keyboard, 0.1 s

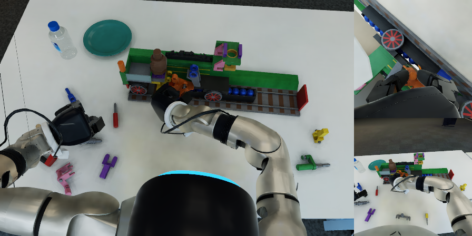R 13 631 385, 44 37 82, -72 69 7, 14, tips -14 70 130, -14 92 128, -51 38 63. L -249 615 298, -12 72 69, 99 4 13, 26, tips 4 63 126, 5 95 132, 43 37 57. Camera 699, 0 90 44, 100 0 0

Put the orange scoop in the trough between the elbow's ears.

R> w2 x14 L> z6
